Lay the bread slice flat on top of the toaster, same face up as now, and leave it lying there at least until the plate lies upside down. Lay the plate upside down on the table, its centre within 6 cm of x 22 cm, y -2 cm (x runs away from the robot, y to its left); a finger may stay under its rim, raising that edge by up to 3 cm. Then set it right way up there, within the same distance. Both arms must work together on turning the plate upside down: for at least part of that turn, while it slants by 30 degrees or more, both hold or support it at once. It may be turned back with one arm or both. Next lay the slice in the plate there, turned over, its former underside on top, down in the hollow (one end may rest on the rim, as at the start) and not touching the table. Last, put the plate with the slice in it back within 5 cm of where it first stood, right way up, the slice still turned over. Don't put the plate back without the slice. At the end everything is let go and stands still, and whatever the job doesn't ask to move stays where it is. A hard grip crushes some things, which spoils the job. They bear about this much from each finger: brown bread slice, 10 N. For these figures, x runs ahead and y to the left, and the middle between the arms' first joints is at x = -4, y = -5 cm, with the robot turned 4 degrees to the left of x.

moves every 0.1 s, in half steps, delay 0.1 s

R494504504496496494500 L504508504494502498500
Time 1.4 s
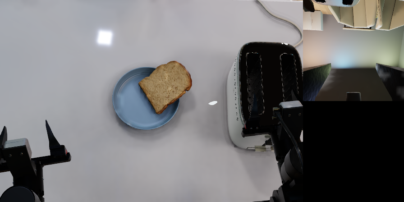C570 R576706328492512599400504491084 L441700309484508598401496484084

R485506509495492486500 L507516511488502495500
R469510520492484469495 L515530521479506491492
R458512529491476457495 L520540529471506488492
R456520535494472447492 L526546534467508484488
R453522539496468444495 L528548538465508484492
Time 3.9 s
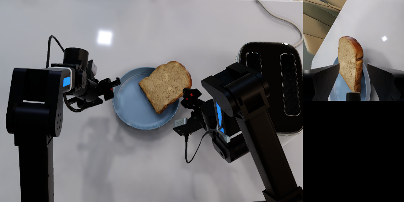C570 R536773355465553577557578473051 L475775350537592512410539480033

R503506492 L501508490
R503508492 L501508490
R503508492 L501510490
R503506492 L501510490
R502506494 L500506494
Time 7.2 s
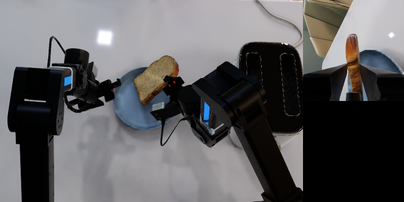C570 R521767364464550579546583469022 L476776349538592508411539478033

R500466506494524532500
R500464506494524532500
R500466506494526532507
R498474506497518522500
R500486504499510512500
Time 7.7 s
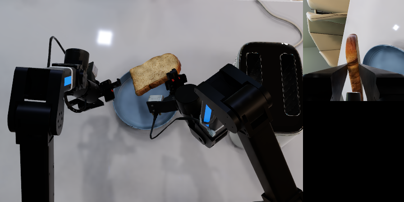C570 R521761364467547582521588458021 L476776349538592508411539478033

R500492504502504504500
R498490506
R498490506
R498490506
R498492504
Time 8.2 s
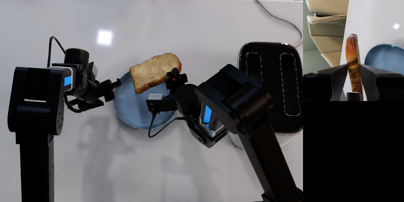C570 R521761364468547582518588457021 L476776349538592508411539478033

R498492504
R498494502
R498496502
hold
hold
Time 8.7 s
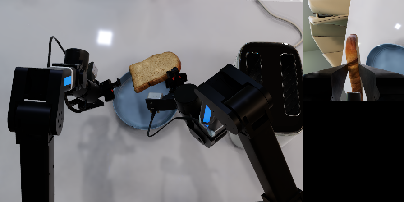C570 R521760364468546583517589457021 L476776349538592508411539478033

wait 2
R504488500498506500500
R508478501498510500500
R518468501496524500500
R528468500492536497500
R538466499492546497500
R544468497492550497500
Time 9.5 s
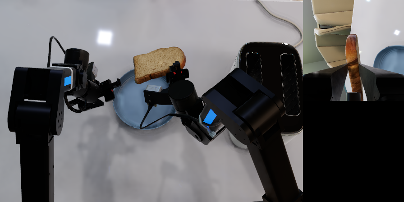C570 R524751365482547587508589454021 L476776349538592508411539478033

R548468495492550497500
R550462495492550497500
R553458494494552498500
R555456492494552498500
R559458488496552498500
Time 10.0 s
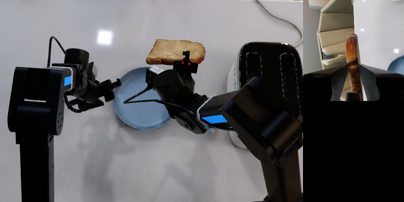C570 R533740365517550585489587452021 L476776349538592508411539478033

R563456486496550498500
R567458484498550496500
R571460483500552496500
R573464481502552494500
R574466479502552494500
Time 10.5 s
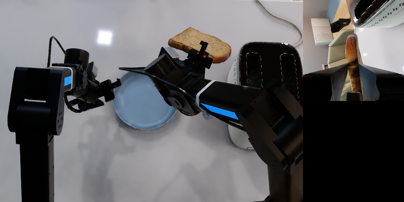C570 R546729363547550572471586459021 L476776349538592508411539478033

R574474477503552492500
R576478473503552492500
R574482471501552492500
R572482473501550492500
R570490469498550494500
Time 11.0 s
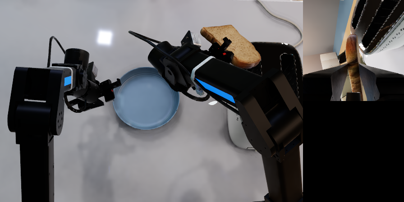C570 R560724359572548549458587476021 L476776349538592508411539478033

R566494466494550494500
R550506467492540495500
R538514470492530495500
R521518481494516496500
R513518491494506496500
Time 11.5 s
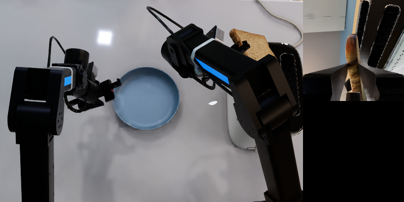C570 R571725354584549524452587490021 L476776349538592508411539478033

R506514494494500496509
R506512496494500496500
R498526494494500494514
R491544489494500494508
R481560487494500496513
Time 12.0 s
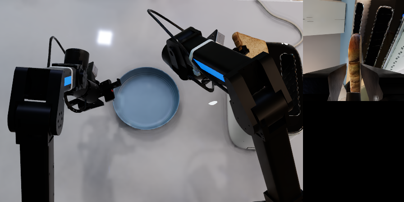C570 R571730354584549522452587491026 L476776349538592508411539478033

R477568486496500496509
R479564487496500496511
R483556487496500496506
R491530491
R495510492494500496500
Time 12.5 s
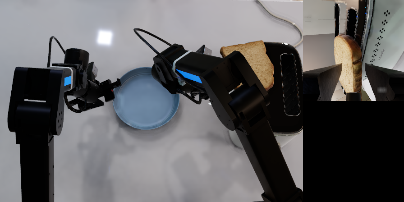C570 R565745352585548523453588491043 L476776349538592508411539478033

R485498489494500496500
R473498484492500495500
R459496477492500495500
R450494475492500493500
R456510469499512512500
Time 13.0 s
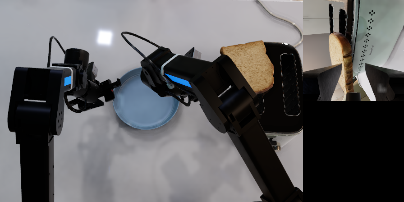C570 R557746350584550524451587492043 L476776349538592508411539478033

R464528464504522532500
R472542470509528547500
R471544478513526551500
R473548482512526553496
R471548484512526553500
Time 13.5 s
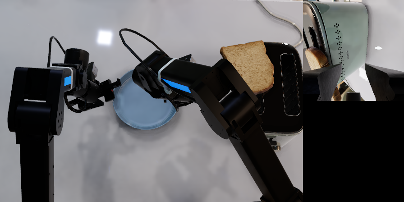C570 R548753345570570516429570506043 L476776349538592508411539478033

R467546488512526553495 L500502500
R465546488510526555500 L500504498
R463546487510528555500 L502508498
R463546487510528555500 L502510498
R461546487510528553500 L502508498
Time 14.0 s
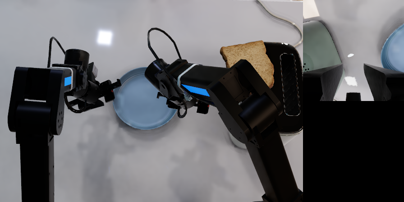C570 R539766341531594514409525532038 L476777349538592509411539478033

R461546489510528555500 L504508498
R460544491510528555495 L504508496
R460540495510528557495 L504510496
R460532497510526555500 L504508496
R460526499510524553500 L504508496
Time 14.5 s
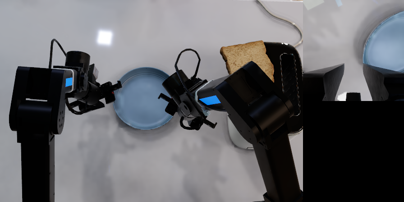C570 R531776337495598518415486551034 L476779348539592508411539478033

R470520500507518541500 L504508498
R480516499504514526500 L504510498
R492510499501506512500 L502506498
R500508498
R506508496
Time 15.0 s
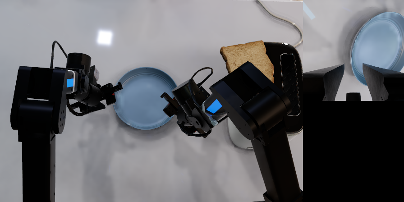C570 R524779338469591527432459560034 L476780348539592508411539478033

R510510495
R509508493
R509508493
R508506495
R506506494
R504504498
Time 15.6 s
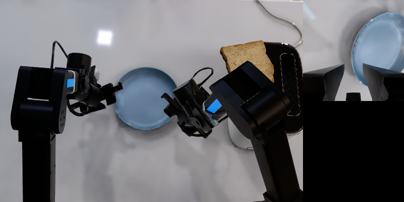C570 R524780337469591526431460561034 L476780348539592508411540478033

hold
hold
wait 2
R496514506500498500500 L506516502
R491530511500494500500 L512530503
R489538515502492500495 L516538503500500500495
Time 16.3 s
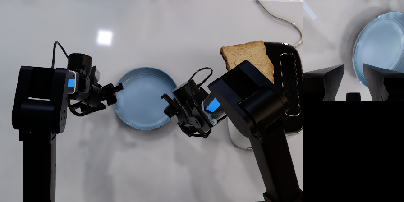C570 R524781337470592525431461560034 L477781348539592508411540478033

R485536517502490502495 L514536507502498500495
R483534517502490502494 L513536509502498500495
R483534517500490502500 L513536509
R489520509500494502494 L508522507502500500487
R496506502500496502494 L502506504502500500488
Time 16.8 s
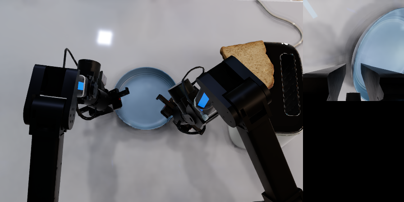C570 R522791341469592523426461555026 L481791348539592508411540478024

R496500500500498502494 L500498504502500500479
R496500500500500502494 L498498502500500500484
R496498500500500502494 L498500502500500502494
R496498500500500502494 L496498502500500502494
R498488498502500502494 L498488500502500500494
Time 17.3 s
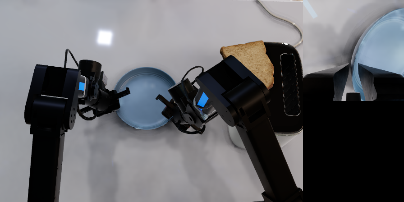C570 R521791342468592523426461555016 L481792349539591509411540478007

R498476498504500500494 L500476500
R502446498516502495495 L506450500516502495494
R506424496527506490495 L512430503529504490494
R508416499539508489495 L527420510539508481494
R510418501547508489500 L539418517548512475494
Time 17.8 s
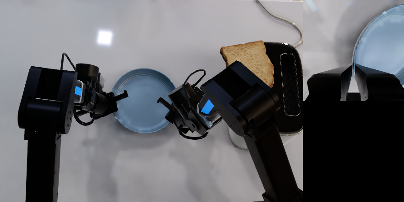C570 R524782338474591531424460552004 L480785346538591516411541481006

R514424501549508487500 L545424515550514473494
R516430501549510485500 L547426515552516473495
R516434503551510485500 L549428515554516474495
R520434503551510485507 L551428515554516474495
R522436501551510485500 L551428515554516474495
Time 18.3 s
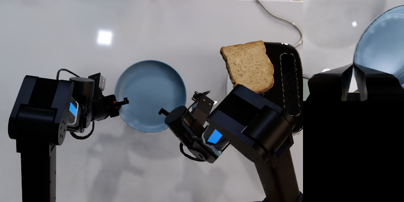C570 R528768334486578562421454540004 L485773346551575542417555501006

R522436501551510485500 L553426514554516476495
R522438501551510487500 L555426512554518476495
R524442500549510487500 L553428510552518475495
R520450499543508489500 L546436507546516479495
R516454501537506490500 L542442503539516481495
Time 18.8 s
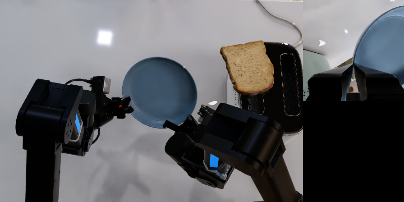C570 R534758332497555583417452529004 L492764347560553560424560524006

R510464503526506494500 L536452500531514484495
R506474502518504497500 L530460498523514488495
R502482502510504501527 L524468496515512491495
R498486502506502502527 L520474495511512493495
R499484488504502502521 L520478497514514497495
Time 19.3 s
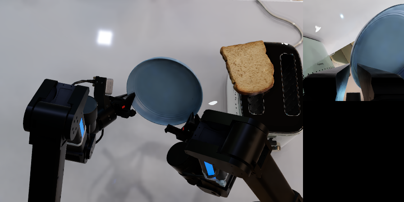C570 R536753332503540592415453523020 L496759348565538565429560536006

R500482474504500500507 L520476505518514499495
R501474452 L524468506532520506495
R500470438 L528462502541526513495
R528454468489498487505 L534454494553534520495
R554442504478492474505 L539450491561536524495
